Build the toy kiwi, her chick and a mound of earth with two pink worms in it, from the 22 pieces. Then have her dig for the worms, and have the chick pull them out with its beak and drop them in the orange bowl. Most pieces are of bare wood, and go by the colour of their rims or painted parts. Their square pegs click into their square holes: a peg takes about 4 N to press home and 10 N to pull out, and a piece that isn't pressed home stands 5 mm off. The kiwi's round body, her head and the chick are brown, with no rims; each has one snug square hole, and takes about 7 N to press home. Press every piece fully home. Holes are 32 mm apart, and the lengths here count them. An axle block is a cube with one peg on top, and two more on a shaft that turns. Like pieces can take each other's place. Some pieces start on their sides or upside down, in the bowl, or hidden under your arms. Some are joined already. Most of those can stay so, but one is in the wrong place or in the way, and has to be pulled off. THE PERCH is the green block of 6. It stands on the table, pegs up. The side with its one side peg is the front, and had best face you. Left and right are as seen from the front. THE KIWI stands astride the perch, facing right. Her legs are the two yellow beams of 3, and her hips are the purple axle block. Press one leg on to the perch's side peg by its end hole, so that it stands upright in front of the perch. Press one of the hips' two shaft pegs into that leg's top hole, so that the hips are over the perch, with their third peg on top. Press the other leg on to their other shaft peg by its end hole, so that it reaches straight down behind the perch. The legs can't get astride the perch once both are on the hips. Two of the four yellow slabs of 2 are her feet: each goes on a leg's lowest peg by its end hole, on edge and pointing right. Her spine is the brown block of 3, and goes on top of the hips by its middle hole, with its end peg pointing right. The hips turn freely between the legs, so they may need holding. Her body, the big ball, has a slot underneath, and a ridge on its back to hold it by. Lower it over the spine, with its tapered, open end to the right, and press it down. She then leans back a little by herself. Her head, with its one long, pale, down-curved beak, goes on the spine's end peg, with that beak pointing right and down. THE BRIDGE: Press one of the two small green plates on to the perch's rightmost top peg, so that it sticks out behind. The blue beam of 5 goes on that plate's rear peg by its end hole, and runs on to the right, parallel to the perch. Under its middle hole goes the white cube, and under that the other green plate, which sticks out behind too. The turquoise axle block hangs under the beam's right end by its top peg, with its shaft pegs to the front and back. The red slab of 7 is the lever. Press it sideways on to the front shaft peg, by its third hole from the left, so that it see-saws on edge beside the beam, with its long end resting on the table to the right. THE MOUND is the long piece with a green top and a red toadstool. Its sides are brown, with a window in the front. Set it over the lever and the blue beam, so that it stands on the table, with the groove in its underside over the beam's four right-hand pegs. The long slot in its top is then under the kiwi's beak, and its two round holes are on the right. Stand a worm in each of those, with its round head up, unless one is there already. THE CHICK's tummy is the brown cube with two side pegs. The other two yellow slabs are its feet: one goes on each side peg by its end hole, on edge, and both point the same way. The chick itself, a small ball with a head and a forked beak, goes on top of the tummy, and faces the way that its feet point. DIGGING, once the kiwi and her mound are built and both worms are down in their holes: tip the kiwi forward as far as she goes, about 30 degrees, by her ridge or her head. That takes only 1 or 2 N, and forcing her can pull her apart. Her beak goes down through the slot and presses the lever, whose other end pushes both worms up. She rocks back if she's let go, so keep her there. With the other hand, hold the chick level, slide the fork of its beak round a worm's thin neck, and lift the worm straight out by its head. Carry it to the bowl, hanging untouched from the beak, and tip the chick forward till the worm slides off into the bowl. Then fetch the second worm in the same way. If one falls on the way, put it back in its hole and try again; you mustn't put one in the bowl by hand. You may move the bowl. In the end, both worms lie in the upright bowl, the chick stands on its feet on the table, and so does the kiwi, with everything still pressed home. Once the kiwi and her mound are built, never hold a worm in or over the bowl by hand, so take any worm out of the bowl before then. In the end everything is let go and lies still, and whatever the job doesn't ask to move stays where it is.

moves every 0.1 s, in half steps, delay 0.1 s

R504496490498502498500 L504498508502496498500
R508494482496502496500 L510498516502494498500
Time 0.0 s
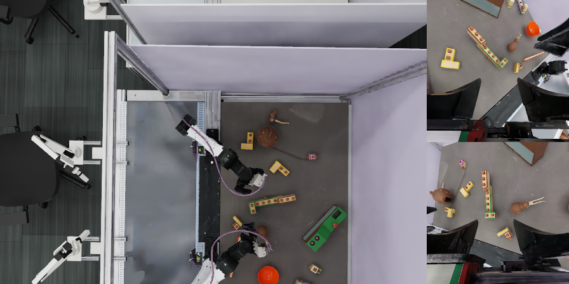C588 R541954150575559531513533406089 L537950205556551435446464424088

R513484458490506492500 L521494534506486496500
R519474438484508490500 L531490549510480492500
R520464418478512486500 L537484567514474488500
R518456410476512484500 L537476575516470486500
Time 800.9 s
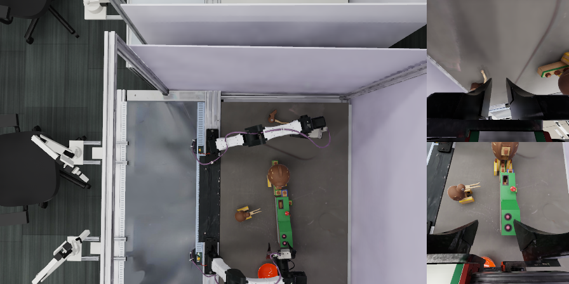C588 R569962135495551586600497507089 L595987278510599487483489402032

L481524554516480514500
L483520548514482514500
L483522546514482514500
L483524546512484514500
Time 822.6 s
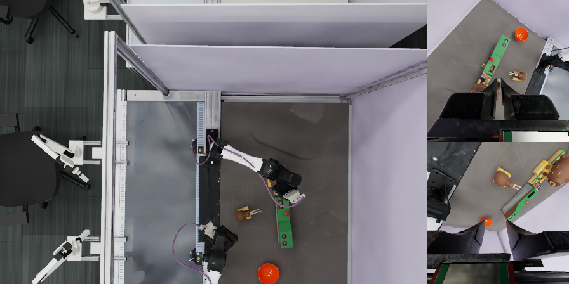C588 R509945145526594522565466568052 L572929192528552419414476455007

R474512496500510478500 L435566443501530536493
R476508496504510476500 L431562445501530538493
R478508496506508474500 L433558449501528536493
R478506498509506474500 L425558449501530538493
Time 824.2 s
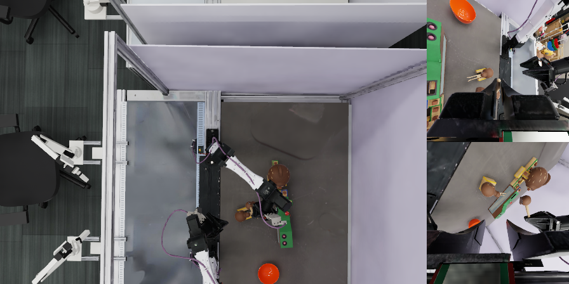C588 R501952161554579528546444569052 L538941169472547416417444496007

R567488565484488478500 L490528500508504516494
R577488565484490478500 L492528500508504516494
R579488562484488478500 L492528502508504516493
R585486558484488480500 L492526500506504514493
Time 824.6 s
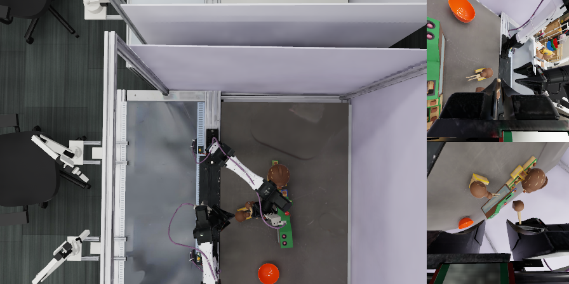C588 R510954169558578522541448575052 L538941169471547417418443496007

R585484550486490480500 L492524500506502514494
R575484545486490482500 L492522500506502514493
R565484537488490484500 L492522500506502512493
R555482529490492486500 L494522500506504512494
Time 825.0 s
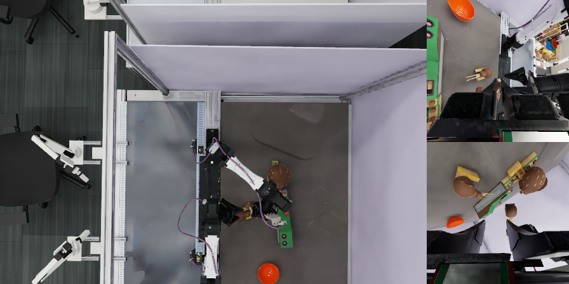C588 R521955175561577518537452580052 L538941169471548417418443496007

R546482523492492486500 L494522500506504512493
R540482519494494488500 L494522500506504512493
R536482517494496488500 L492522500506502512493
R536486513494498490500 L492520502506502514493
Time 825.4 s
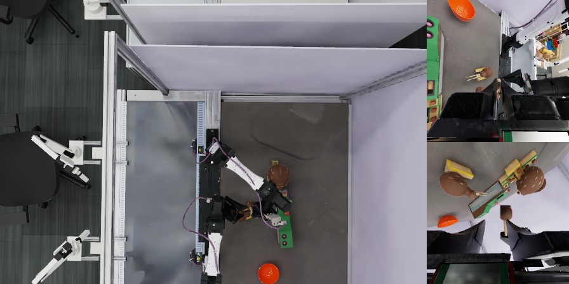C588 R526955177563576517533454582052 L538942169471548417418443496007

R536486513494498490500 L490516502504502514493
R534488509494498490500 L490514502504502512493
R530488507494498492500 L490512502504502512493
R526490506494500492500 L490514502504502512494
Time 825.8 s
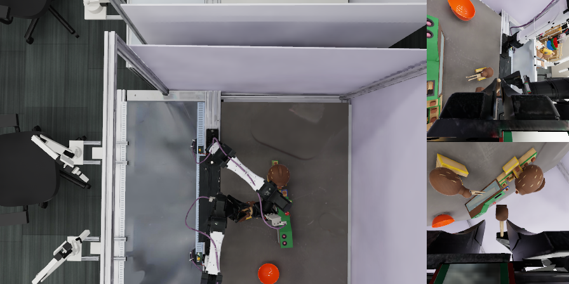C588 R529955179564575517531455583052 L538943169471548417418443496007

R522490506494500494500 L490514502504502512493
R518490504494500494500 L490514502504502512493
R516488502496500494500 L490514502504502512493
R514486502496500494500 L492514502506502512493
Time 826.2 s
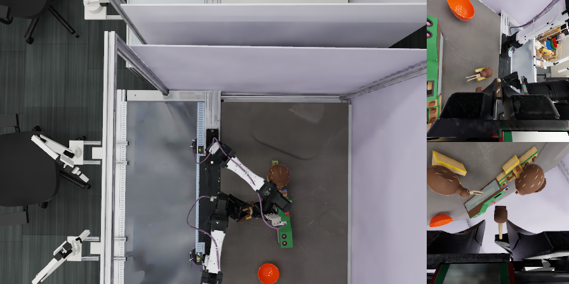C588 R531956179565575515531456584052 L538942169470548417418442496007

R514484502498500494500 L494516502506500510493
R514484502498500494500 L496514502504500508493
R514486502498500494500 L498510500504500506493
R514484502498500494500 L498510500502500506494
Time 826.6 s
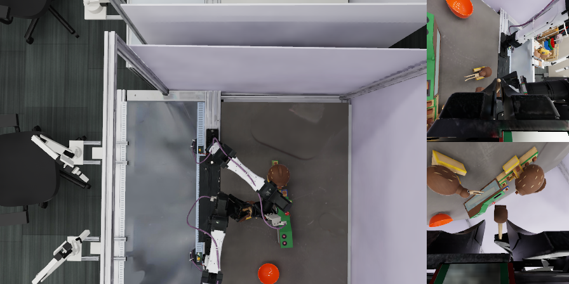C588 R531956179565575515531456584052 L537943169469548418420441496007

R514484502498500494500 L498510502502500506493
R514484502498500494500 L498510502502500506493
R514486500 L498510500
R514486500 L498512500
R512486502 L498512502
R510486502 L498512502
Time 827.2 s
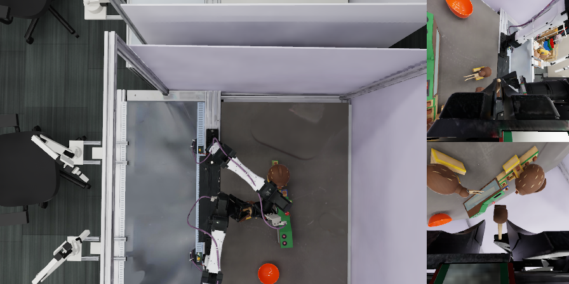C588 R531956179565575515530456585052 L537943169469548418420440496007

R510486502 L498510500
R510486502 L498508500
R510486502 L500508500
R508486502 L500508500
R508488500 L500508500
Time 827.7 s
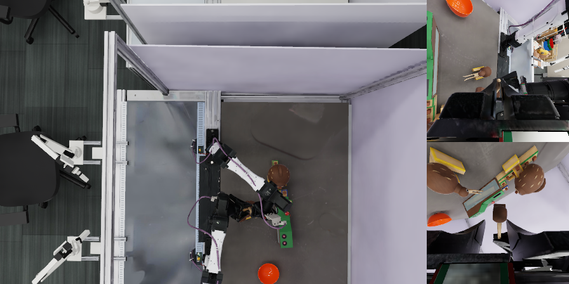C588 R531955179565574515530456585052 L537943169469548418420440495007

R506494500 L500508500
R504498498 L500508500
L500508500
L500508500
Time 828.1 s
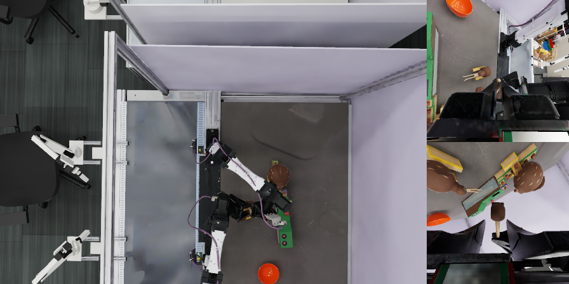C588 R532954180566574516530456585052 L537943169468547418421439496007

L500508500
L500506502
L500504502
hold
